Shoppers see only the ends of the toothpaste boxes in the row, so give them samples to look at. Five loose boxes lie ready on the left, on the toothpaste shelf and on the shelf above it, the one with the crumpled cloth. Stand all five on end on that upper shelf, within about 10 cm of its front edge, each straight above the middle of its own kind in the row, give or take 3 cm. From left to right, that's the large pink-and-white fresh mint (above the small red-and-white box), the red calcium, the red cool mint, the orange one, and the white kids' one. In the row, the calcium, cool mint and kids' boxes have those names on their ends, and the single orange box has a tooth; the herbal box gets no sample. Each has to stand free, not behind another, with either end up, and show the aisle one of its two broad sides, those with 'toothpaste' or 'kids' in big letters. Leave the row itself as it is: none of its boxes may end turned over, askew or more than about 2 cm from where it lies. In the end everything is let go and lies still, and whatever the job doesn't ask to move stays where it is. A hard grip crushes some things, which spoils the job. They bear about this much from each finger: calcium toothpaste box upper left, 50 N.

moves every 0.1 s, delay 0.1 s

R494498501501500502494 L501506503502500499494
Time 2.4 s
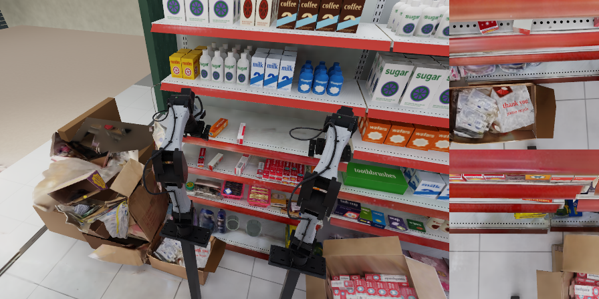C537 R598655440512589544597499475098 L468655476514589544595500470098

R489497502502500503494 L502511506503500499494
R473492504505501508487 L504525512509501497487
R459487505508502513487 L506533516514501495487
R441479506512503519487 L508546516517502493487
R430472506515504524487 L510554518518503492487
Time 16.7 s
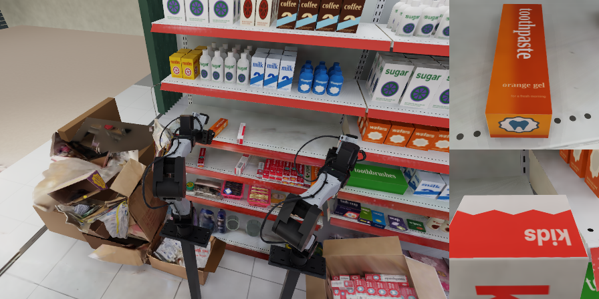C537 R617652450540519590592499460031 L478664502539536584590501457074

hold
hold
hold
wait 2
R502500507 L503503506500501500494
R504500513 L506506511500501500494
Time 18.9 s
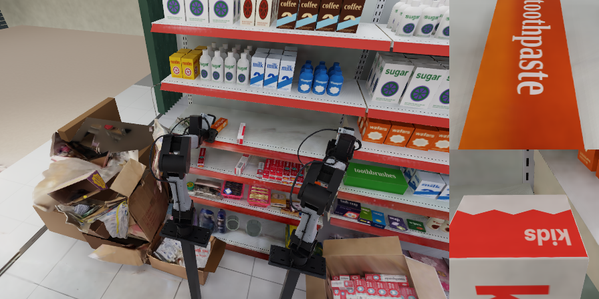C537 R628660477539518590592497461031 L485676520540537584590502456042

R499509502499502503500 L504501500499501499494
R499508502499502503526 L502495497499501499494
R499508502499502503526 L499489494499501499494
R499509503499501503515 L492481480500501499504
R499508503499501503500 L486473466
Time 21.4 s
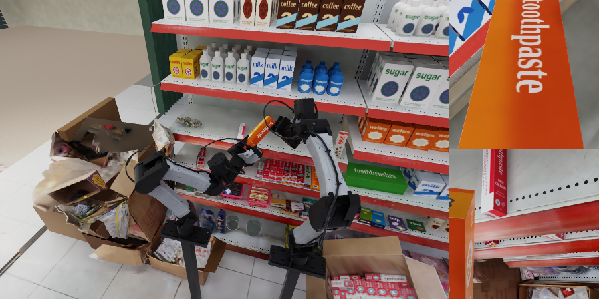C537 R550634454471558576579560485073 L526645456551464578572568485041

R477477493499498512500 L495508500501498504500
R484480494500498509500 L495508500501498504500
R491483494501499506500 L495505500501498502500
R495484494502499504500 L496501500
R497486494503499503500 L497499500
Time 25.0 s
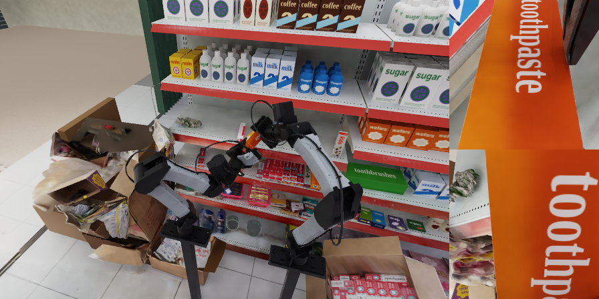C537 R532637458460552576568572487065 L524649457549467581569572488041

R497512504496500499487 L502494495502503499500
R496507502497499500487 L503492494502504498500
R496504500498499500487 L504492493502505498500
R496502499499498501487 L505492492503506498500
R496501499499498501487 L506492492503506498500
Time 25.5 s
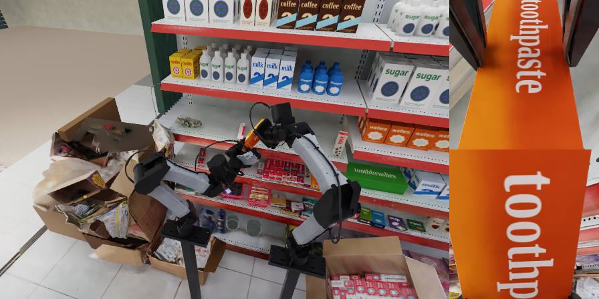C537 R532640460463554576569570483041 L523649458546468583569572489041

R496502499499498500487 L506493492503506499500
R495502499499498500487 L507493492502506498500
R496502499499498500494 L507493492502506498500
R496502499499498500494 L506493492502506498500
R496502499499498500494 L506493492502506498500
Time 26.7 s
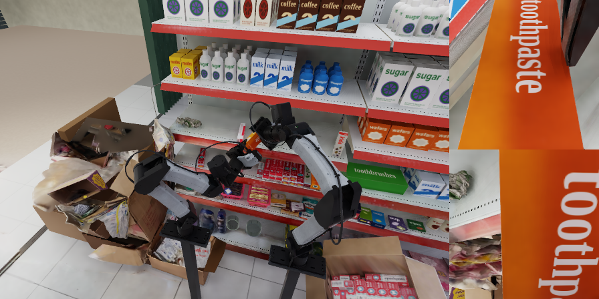C537 R531638459461553576568572485072 L524650457550469581566574488041

R503501496 L501489496501503496500
R505498493 L501491497501502496500
R514488488 L500492498500501497500
R521477483498498498500 L499494500
R523471485 L496495504499498498500
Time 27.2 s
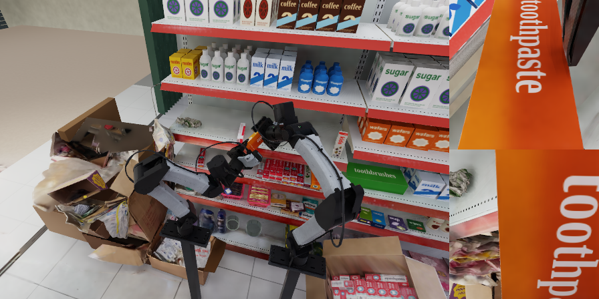C537 R534637456462555574569571482073 L526647454554465576568572485041

R521461489504497499500 L492506513497492501500
R518456488509497500500 L492521520494487506500
R514459489510497500500 L491522520494486506500
R508469490509497500500 L491521520494487506500
R505473491508497500500 L491518516495488505500
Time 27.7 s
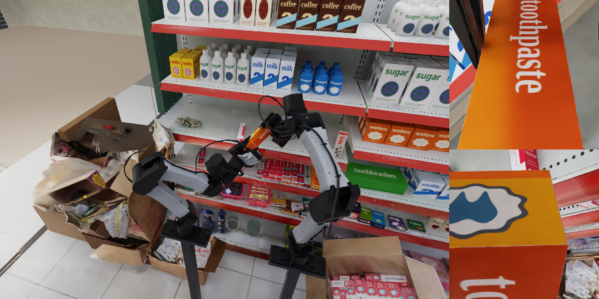C537 R540633454463560570570568479073 L527643452557460572570569483041

R504476491508497500500 L492514512496491504500
R504476491508498500500 L494511508497493503500
R504476491508498500500 L495509505498495502500
R504475491508499500500 L497507503499497502500
R503479491507499500500 L499506501
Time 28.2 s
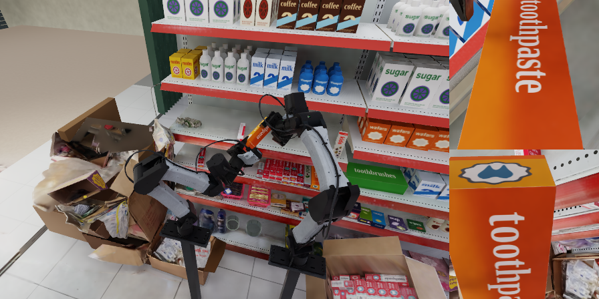C537 R541631454461559571570569481073 L525646455551464578570570487041

R502486493505499500500 L500504500
R502491494503500500500 L500503499
R501495497
R501498499
hold
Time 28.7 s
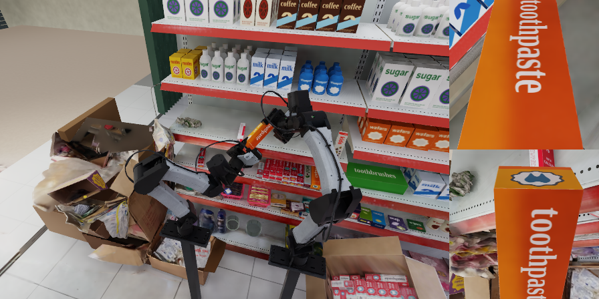C537 R541627452461555573570569485073 L525647455551465579569571487041

hold
hold
R497501506503503502511
R493501513506505503511
R485520513502504503505
R478544512494502502500
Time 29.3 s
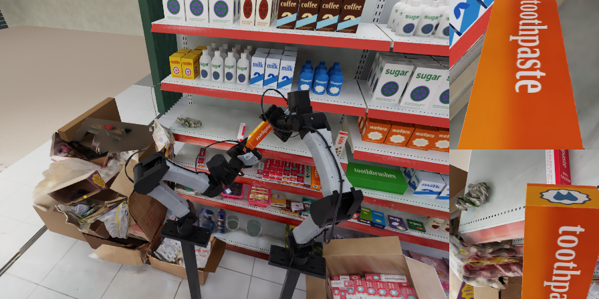C537 R539624454460548578569572491083 L525647455551465579569571487041

R479551513491502500500
R483547514491502499500
R490534512493503499500
R493529511494503499500
R496523510494503499500
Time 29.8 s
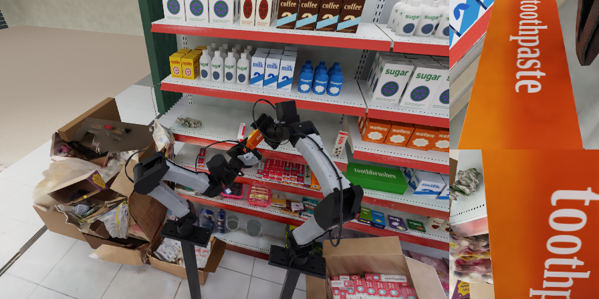C537 R533635457459551575568572489083 L525647455551465578569571487041

R497521508495502499500
R497519506495502499500
R497517505496502499500
R497517505496502499500
R497517505496501499500
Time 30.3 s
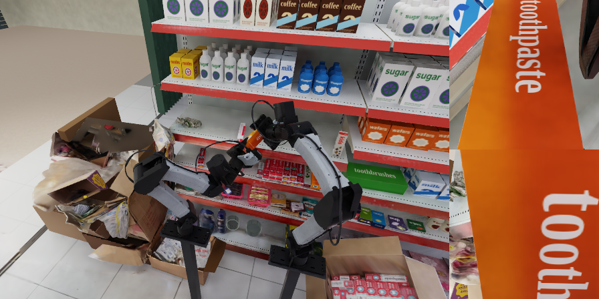C537 R532637458459552575568572487083 L525647455551465578569571487041

R498514504496501499500
R499509503
R499504501
hold
hold
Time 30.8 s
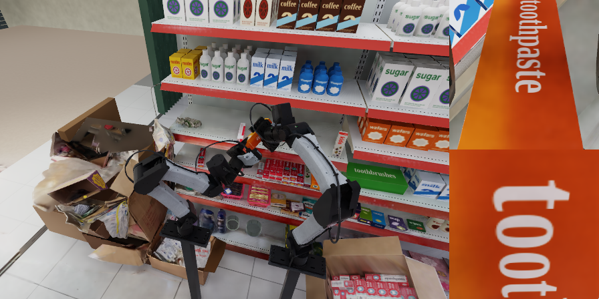C537 R532641459461555574569571484083 L525647455551465578569571487041

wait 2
R500500500500500500494
R500500500500500500494
R500500500500500500487
R500500500500500500487
R500500500500500500487
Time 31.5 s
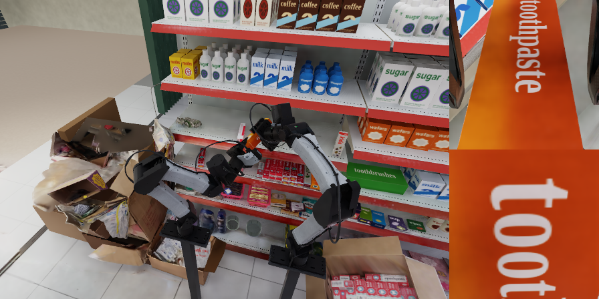C537 R532641459461555574569571484070 L525647455551465578569571487041

R500500500500500500487
R500500500500500500487
R500500500500500500487
R500500500500500500487
R500500500500500500487
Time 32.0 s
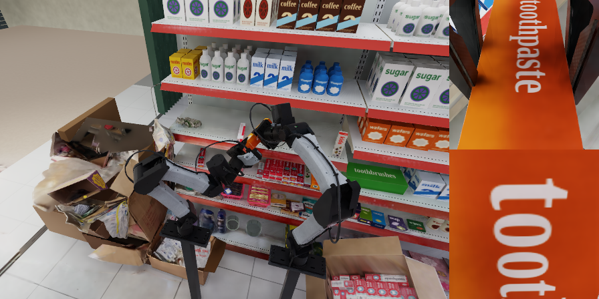C537 R532641459461555574569571484045 L525647455551465578569571487041

R500500500500500500487
R500500500500500500487
R500500500500500500487
R500500500500500500494
R500500500500500500494 L500500500500500500533
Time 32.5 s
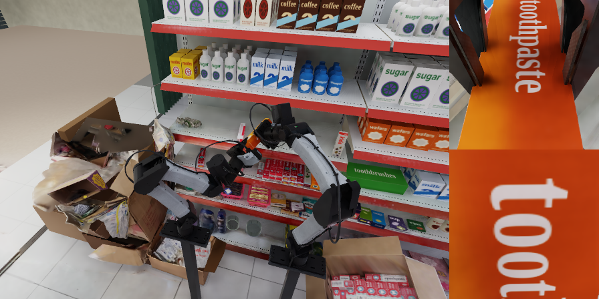C537 R532641459461555574569571484041 L525647455551465578569571487041

R500500500500500500494 L500500500500500500533
R500499500500500500504 L496505497500500500518
L492509493
R507495499501500499500 L482520492498499500500
R514492499502501498500 L475527493496498499500
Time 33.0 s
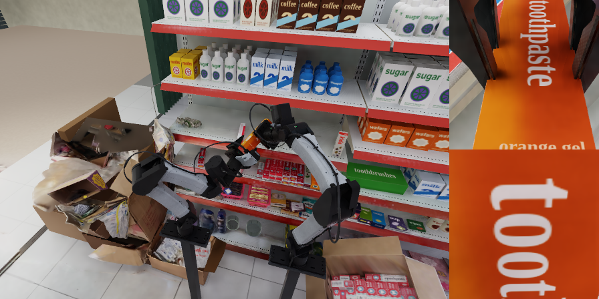C537 R531641460461556573569570483041 L523648454551463578570570487074

R531494498506503492500 L471536510490494496500
R546494498511504486500 L471540526485491493500
R565500494515506476500 L469547545479489488494
R576503493519508469500 L467552555476487484494
R585507492519510464500 L467558558474488481492
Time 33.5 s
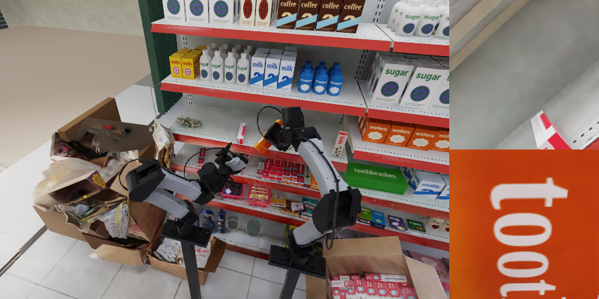C537 R548644460475554580577562482041 L510661462539471587576564487070

R588510491517511461500 L468559555474490479495
R584511490515511460500 L464558549475491478500
R578512490513510460500 L462558545476492477500
R566510489509508464500 L460561540476493477500
R556509489506506468500 L459564536476493478500
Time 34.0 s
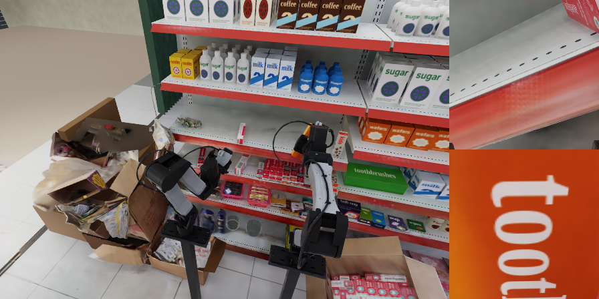C537 R585649458516535592592528474041 L492684485514496599590542489064

R540506491505503473500 L460562531478494478500
R530504492504501478500 L461560528480494478500
R518501494503499484500 L466553525482495479500
R511498495502499488500 L471545523485496481500
R503496497502498492500 L479531522490498483500
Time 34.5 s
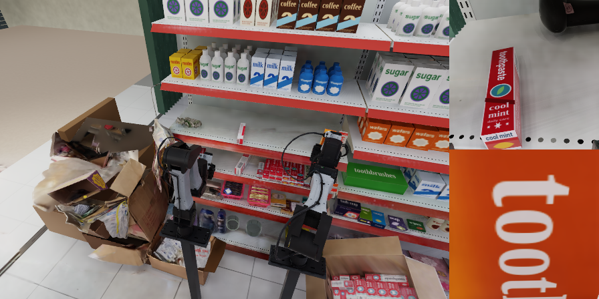C537 R603653456533522592594504466041 L472709496501524597598518494064

R499495497501497495500 L483526519492498486500
R498494497501497496500 L490517515495499490500
R498493497502498497500 L495512512497500492500
R498493497502498498500 L498507509498500495500
R498493497502498498500 L499504508499500497500
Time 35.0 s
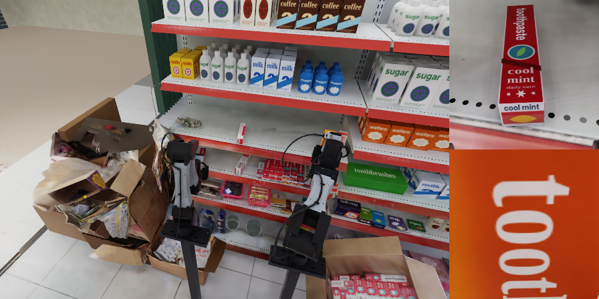C537 R603653456533521592594500467041 L465718500502533594600504497064

R498494498 L500502507
R498496499 L499502507
R499497500 L498503506
L498502506
L498503504
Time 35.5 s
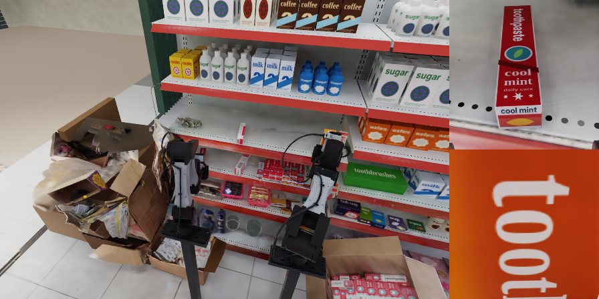C537 R603652455531519593595499468041 L466718501503533594600503496064

L499502503
L499502501
hold
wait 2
R503500507 L499503507
R504500514 L500505513
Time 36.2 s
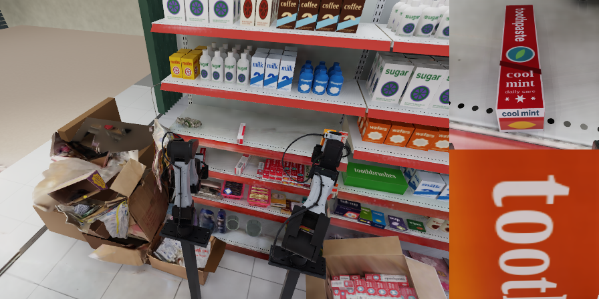C537 R603652455531518593595499468041 L465718502503534594600502497064

R508503529 L501511527
R511503541 L501515537
R511499546499501500500 L501516539
R512493545 L502515536
R512491540 L503514528500501500494
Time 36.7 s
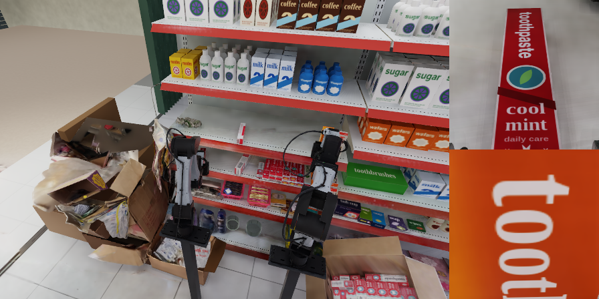C537 R606656468530521593595499470041 L465724515502534594600502498064

R512492538 L502513522500501500494
R510496533 L502510514500501500487
R509499530 L501508509500501500489
R506502523 L502504504500501500487
R504505518 L501502501500501500487
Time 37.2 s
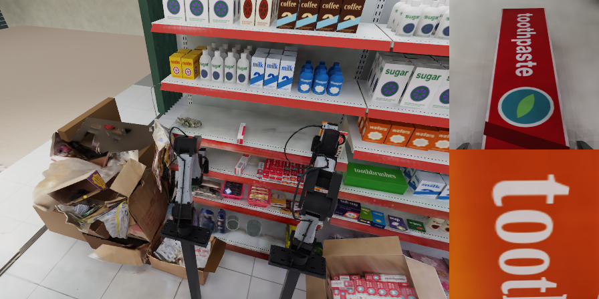C537 R611659481531521593595498469041 L466728523502534594600501498046

R502505512 L501501500500501500487
R500507508 L501501500500501500487
R499508506 L501501500500501500487
R499512504498501502500 L501501500500500500487
R499514504497501502500 L501501500500500500487
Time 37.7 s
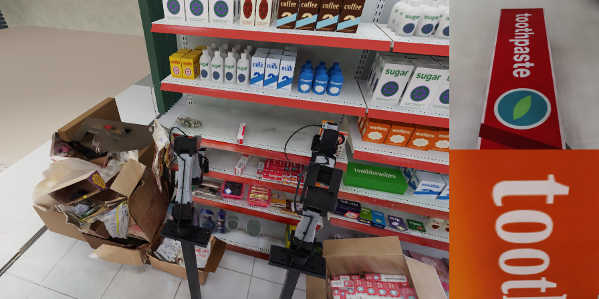C537 R612659484531517593595497469041 L466728524502533594600501497030

R498513504497501502500 L501501500500500501494
R499513503497501502525 L501495496500500500494
R498512503497501502525 L500489492500500500494
R498512503497501502514 L500481475500500501504
R499512503498501502500 L501473458
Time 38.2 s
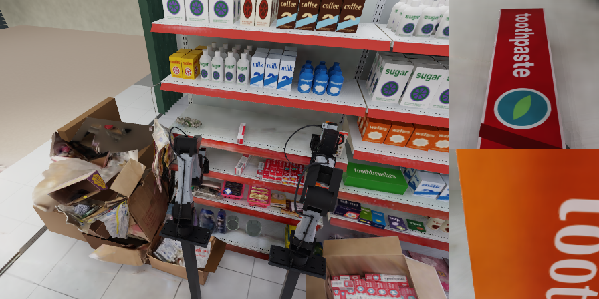C537 R612659485531517593595497469065 L466728523502534594600501497030

R498509495498501502500 L514469446502500504500
R496505487 L528468443505500507500
R489497470 L544472440507500511500
R484486456 L546474439509498514500
R479474454503499502500 L542474439510495516500
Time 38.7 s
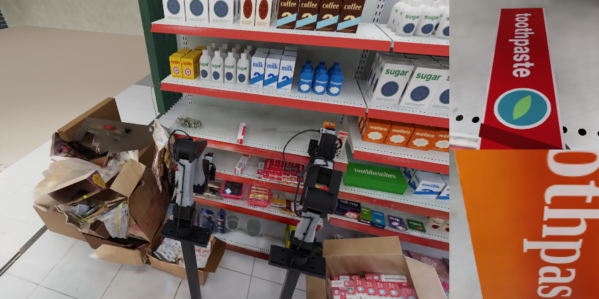C537 R609665480532524592595498468065 L479721500507534594599507490030

R476472461502498504500 L536472439511493517500
R463471472498494513500 L528466439514492517500
R450469480495491520500 L522464438515493516500
R436450486496488526500 L514456439517495516500
R430431487499488529500 L510449441519498515500
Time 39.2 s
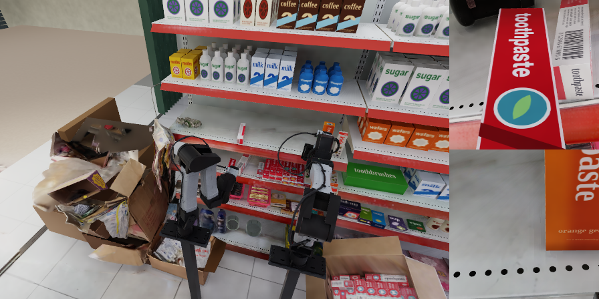C537 R595663466522542588595509472065 L505712474512523597594529481030

R426427485500489531505 L507436453521502514500
R425432483499489533505 L506431463521505516500
R428442484496490533500 L506425478523508518500
R431449484493491533500 L511423486524511521500
R438455485493492530500 L517423492526514522500
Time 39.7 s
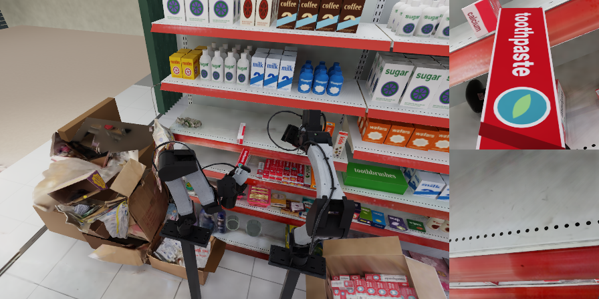C537 R565642459490555583589542483070 L514685458523497597588543481030

R445457485494493528500 L525418493529517518500
R456464486495495524500 L526425493529517515500
R463468488496495520500 L525433492528517513500
R474476490497496515500 L521444491524515511500
R482480491499497511500 L517449490521513507500
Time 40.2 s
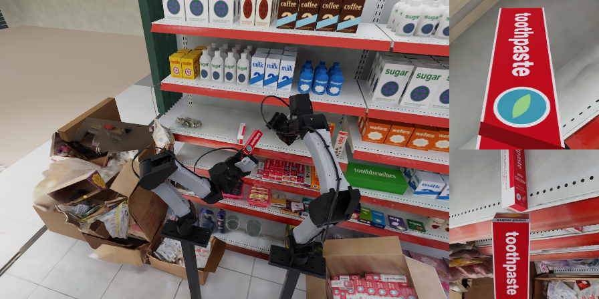C537 R546631455467558575575564484070 L521660458542475587574565483030

R489484492500498508500 L512458489516511503500
R493486493501498505500 L508467491513508501500
R495487494502498504500 L503476492509505500500
R496488494502498503500 L499480494506503499500
R496488494502497502500 L497483495504502498500
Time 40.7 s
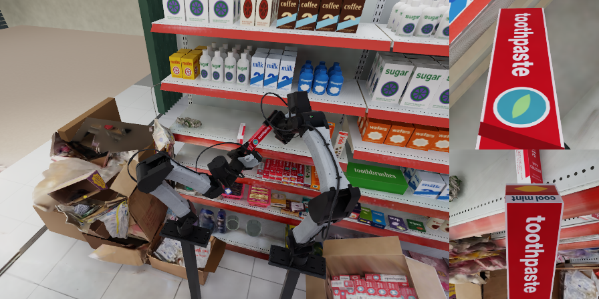C537 R543630454464558573571568482070 L526651456553467578568572485030

R496488494503497502500 L496483496504501497500
R497490496503498502500 L495483496503501496500
R498494497 L495483497503501496500
R499495497 L495486497503500496500
R500495498 L497492498
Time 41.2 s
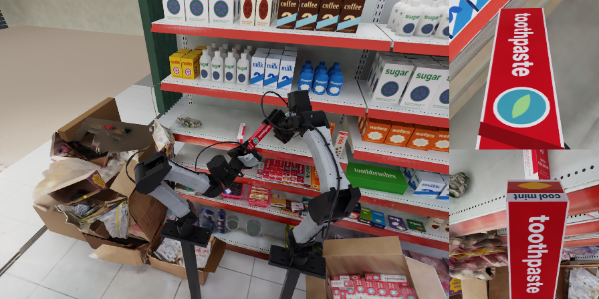C537 R542628454461557573570569484070 L526648456553464577568572486030

R501495498 L499498499
R501496498
R501496499
R501498500
hold
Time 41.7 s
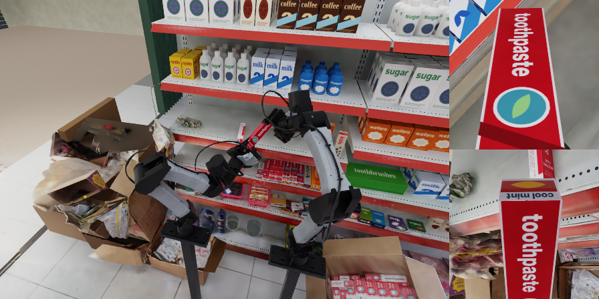C537 R542627453461555574570570485070 L526647455553463576569571487030

hold
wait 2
R498501505502502500500
R496501509504504500500
R487516507500502500500
R482536506495501499500
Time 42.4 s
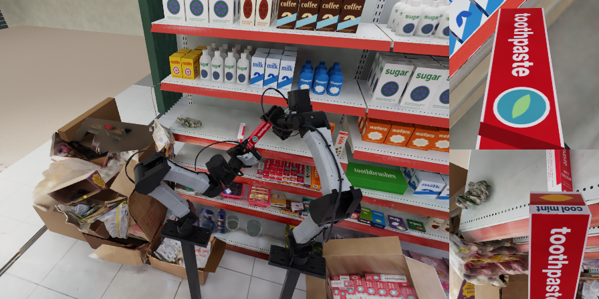C537 R539623454459549577569572490070 L525647455553462576569571487030

R480545508493501498500
R482546510492501497500
R488539509493502497500
R493534510494502496500
R497529509494502496500
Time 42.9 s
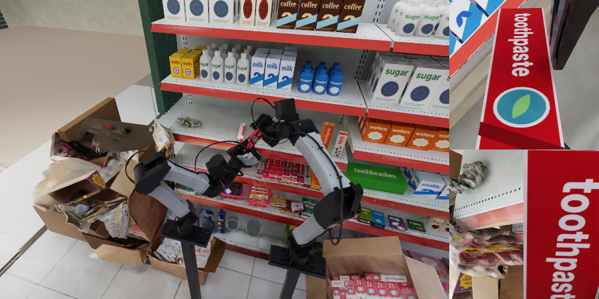C537 R531634457457551574569572491070 L525647455552463577569571487030

R498528508494502496500
R499525507494502497494
R500523506495502497494
R500521505495502497487
R501520505495502497488
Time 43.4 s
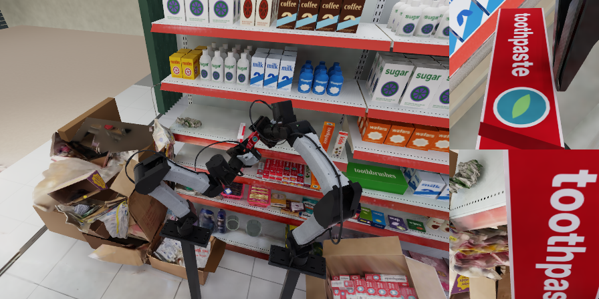C537 R530636458457552574569572490062 L525647455552462577569571488030

R500519504495502497487
R500519504495501497487 L502502500
R499516503496501497487 L502502500
R499511502497500498487 L502502500
R501505501498501499487 L501502500
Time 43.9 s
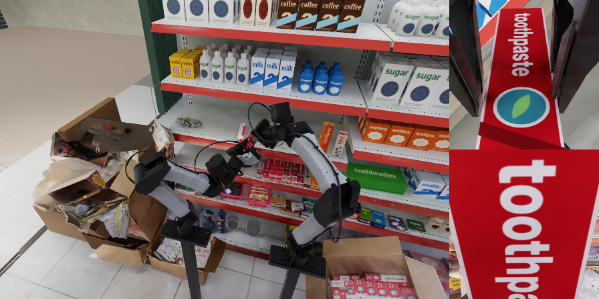C537 R530640459459555573570570487037 L525646455552462576570571488030

R501502500499500500487 L501502500
R500501500500500500487 L501502500
R500501500500500500487
R500501500500500500494
R500501500500500500494
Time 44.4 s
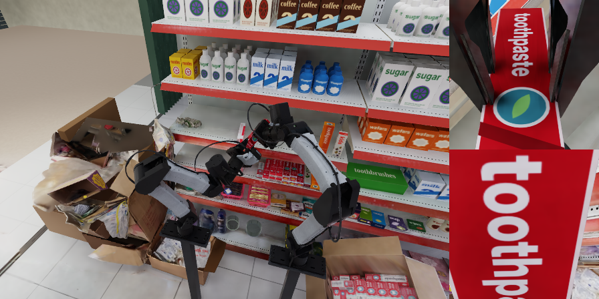C537 R530641459460556573571569486030 L525646455552462576570571488030

R500501500500500500494
R500501500500500500504 L501501500499500501534
L500501500499500501534
R500498500 L495503497500500500518
R500495499 L490504493
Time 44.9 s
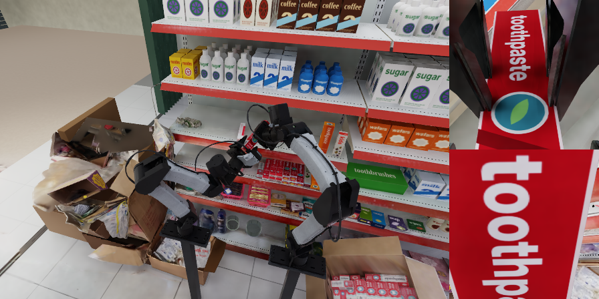C537 R530642459460557572571569485030 L526647456553464577568572487063

R506492499502500499500 L482512489499500498500
R513489499503501498500 L475524488496499499500
R528492500508503490500 L476527501489495497500
R541494501514506482500 L480524513484493494500
R559501500520510471500 L486525531474490490495
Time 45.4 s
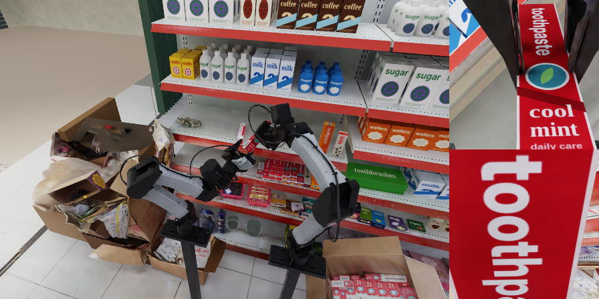C537 R533643459463557573573566485030 L521650451554464576570569483063

R577508502524515461500 L485520543467486483495
R585512502524518455500 L482509550464481474500
R582513500521517454500 L483504550464480468500
R573513498516516456500 L485510548464480468500
R564511496513515460500 L486510546465479467500
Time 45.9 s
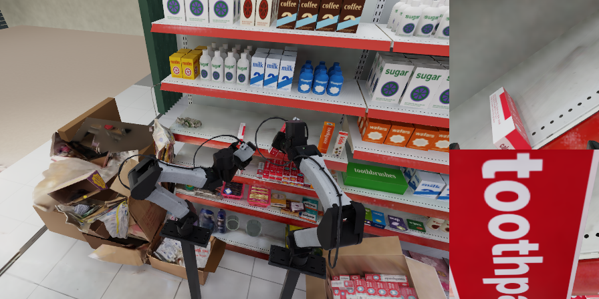C537 R559647461499538592592536487030 L519660467537498593579553469059

R550508495509513466500 L489506540470480467500
R542506494507511471500 L491503535474480467500
R530502495504508478500 L494503528479483472500
R522501495502506484500 L496503523483486476500
R513497495502504490500 L498501516488490481500
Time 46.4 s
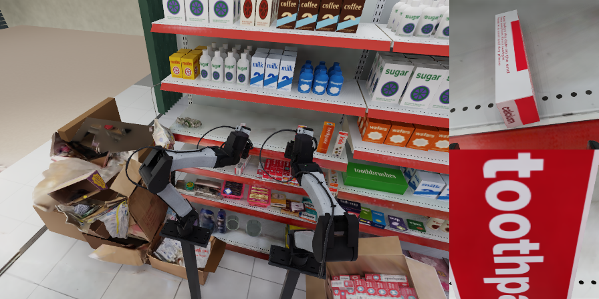C537 R576652462522522595597504476030 L517665482517530594595519477059

R509495495502503494500 L498500512492492486500
R507494496502503496500 L498500508496494490500
R507493496502503497500 L497500506498496494500
R507494496502503498500 L496500505499496497500
R506494496501502498500 L496500504500497499500
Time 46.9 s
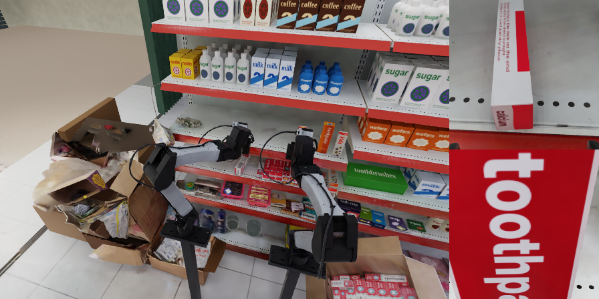C537 R577652461524520595597499475030 L517665484517536592598503481059

R505495497 L496500504500497499500
R503497498 L495500504500497500500
R501498499 L496500504
R500498499 L497499503
L498499501
